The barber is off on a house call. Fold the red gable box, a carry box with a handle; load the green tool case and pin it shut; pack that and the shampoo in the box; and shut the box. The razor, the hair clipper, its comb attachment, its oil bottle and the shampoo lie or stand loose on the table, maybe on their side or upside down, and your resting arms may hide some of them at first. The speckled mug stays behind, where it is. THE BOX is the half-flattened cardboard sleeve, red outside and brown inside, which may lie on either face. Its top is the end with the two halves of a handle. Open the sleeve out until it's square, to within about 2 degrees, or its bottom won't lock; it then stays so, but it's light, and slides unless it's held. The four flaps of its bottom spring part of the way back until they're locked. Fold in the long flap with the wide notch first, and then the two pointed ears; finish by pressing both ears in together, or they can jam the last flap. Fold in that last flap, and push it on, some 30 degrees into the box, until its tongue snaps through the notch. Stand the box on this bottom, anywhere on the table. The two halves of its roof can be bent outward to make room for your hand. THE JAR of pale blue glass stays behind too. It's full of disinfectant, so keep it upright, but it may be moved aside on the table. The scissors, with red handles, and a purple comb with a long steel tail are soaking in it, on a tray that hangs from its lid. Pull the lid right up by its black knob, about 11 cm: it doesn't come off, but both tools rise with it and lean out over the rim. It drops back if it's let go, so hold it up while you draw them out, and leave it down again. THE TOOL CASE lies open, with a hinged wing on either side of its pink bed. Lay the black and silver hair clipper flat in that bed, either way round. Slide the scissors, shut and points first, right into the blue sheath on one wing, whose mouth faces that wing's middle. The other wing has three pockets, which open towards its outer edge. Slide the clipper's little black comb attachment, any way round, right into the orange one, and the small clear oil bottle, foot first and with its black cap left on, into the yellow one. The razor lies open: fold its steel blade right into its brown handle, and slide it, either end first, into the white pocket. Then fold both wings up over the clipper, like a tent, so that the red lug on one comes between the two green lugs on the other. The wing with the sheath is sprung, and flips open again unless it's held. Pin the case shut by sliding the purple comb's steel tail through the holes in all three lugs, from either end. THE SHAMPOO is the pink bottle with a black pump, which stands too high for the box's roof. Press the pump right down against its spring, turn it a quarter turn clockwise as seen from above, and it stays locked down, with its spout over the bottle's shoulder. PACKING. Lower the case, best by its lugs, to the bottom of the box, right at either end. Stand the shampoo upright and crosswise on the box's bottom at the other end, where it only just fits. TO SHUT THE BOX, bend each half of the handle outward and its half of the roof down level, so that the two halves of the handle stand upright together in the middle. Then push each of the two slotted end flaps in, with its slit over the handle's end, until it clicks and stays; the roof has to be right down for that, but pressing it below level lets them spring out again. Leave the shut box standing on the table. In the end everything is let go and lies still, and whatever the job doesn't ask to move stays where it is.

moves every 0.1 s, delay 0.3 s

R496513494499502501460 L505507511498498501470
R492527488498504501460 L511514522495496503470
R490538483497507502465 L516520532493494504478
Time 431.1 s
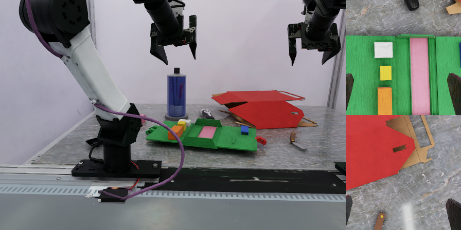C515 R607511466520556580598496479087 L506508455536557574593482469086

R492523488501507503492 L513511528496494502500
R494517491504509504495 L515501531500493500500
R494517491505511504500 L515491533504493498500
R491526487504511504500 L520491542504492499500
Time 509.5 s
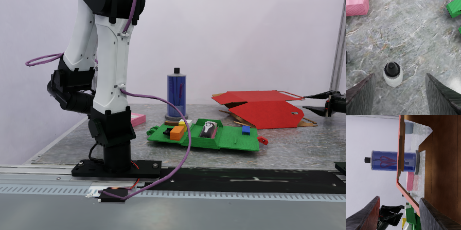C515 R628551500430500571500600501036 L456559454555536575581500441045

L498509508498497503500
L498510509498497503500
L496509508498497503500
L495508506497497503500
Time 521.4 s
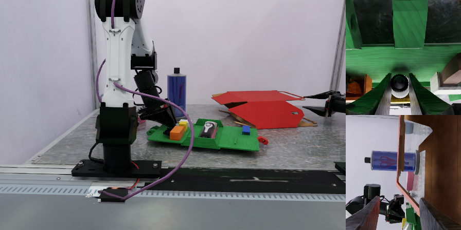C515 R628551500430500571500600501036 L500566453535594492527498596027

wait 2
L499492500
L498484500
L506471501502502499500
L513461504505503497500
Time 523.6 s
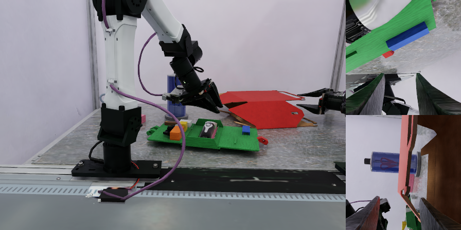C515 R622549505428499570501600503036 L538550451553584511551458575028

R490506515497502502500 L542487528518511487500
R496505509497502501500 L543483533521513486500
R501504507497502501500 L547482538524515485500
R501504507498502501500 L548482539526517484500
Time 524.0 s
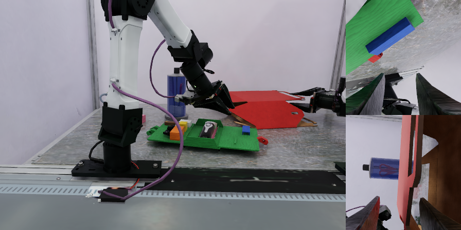C515 R618549509429499570501600503036 L546551453558581513553451569028

R501503506498502501465 L544481540526518484500
R501503505499501501465 L541480542527519483500
R500503503499500501477 L537480543527518484500
R499502502 L531481540525516485500
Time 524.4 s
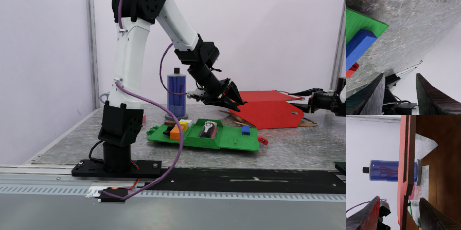C515 R617550511430499571500600501024 L557549461568571518555435552028

L526482535522514486500
R498499500 L518484528518510489500
R498499500 L515485526516509490500
R499499500 L513486524515508491500
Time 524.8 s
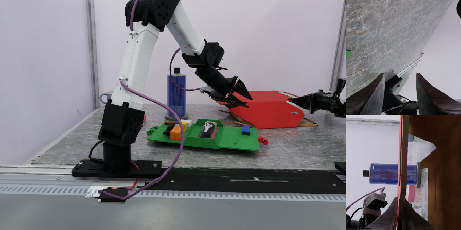C515 R618551512430500572499600500002 L566547469577561518554422532028

L514487524514508491500
R499499500 L512489524513507491500
R499499499 L511490522512507492500
L511490521512506492500
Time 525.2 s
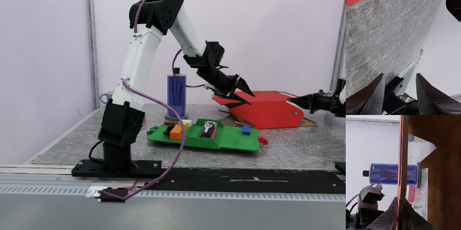C515 R618551512430500572499600500002 L568545473581556518552418523028

L511489521513506492500
L511490520512506492500
L509491518511505493500
L508491516509504494500
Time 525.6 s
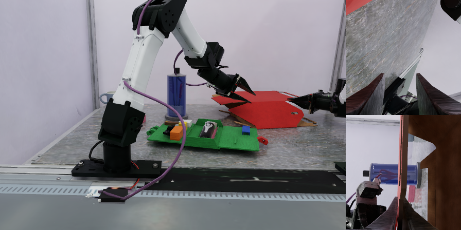C515 R618551512430500572499600500002 L570545476583553517550415517028

L506492513508503494500
L506492513508502494500
L506493513507502495500
L506493513507502495500
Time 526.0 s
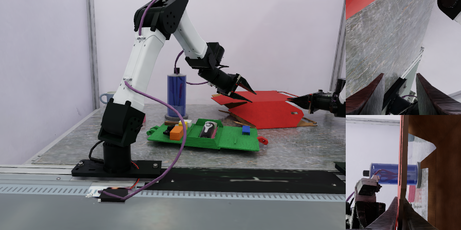C515 R618551512430500572499600500002 L571544477584551516549414514028

L505494512507502495500
L504494508506501496500
L503495504504501497500
L502496502503500498500
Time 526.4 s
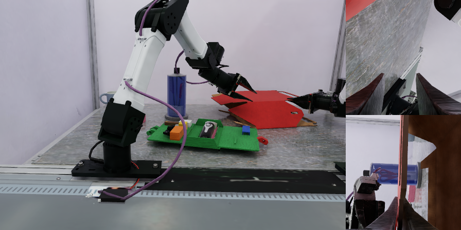C515 R617551512430499571499600500002 L572544479585549516548413512028

L501498500
hold
L499502499
L499502498
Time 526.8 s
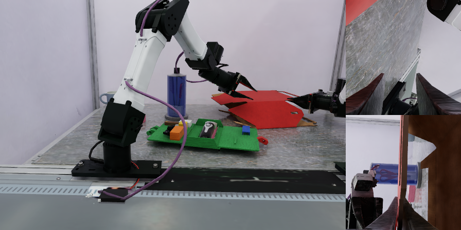C515 R617551512430499571499600500002 L573542481587545518545411507028

L499502498
L499502498
L499502498
L499502498
L499502498
L499502499
L498502499
L498502499
L499502499
L499502499
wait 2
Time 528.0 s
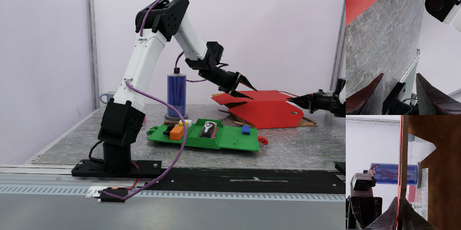C515 R617551512430499571499600500002 L573542481588545518544411506028

hold
hold
hold
R508498502
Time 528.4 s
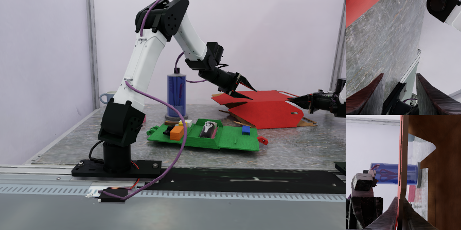C515 R617551512430499571499600500002 L572543481587545518545411507028

R516498504
R524497505
R529497507
R534498509
R535500509
R533503508
R531503507497500501499
R531504507497500501499 L500512500
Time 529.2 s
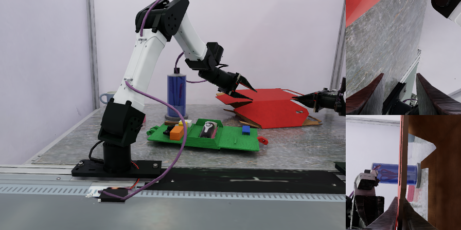C515 R625549513430498572500600503002 L572543481587546518545411507028

R532504507497500501499 L500526500
R525503506 L500539500
R517503504497500501499 L502543503
R509502502497499501499 L503538505
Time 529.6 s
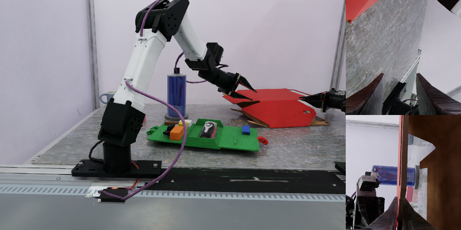C515 R633550514430499572501600502002 L572545480587546518546411508028

R506502502 L504534505
R506501502 L504527505502501498500
R506501503 L504524506503501498500
R506501502 L503524505
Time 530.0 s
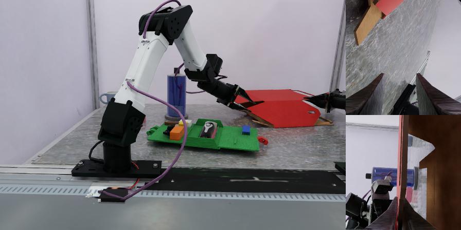C515 R635551515431499572500600501002 L571556479586548517547412510028

R505501501 L502522502
R504501500 L502519502
R503501500 L502518502
R501500501 L502517502
